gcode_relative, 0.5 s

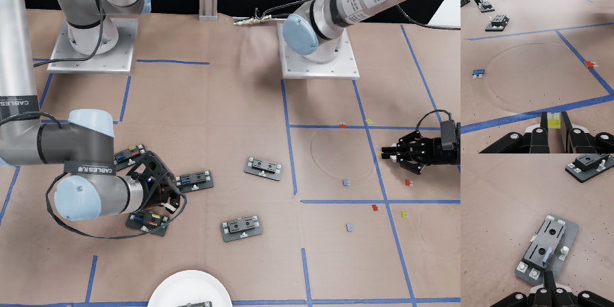R 529 -69 20, -41 48 -78, 76 65 0, 0. L 411 509 16, -23 -84 -50, -96 26 1, 16. Camera 871 14 798, -50 6 -86, 2 100 6

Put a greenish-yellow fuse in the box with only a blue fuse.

T1 G91 G1 X0.0 Y0.0 Z0.0 A0.0 B0.0 C0.0 S0.4
T2 G91 G1 X1.0 Y-3.7 Z18.5 A5.4 B-1.2 C-1.8 S0.2
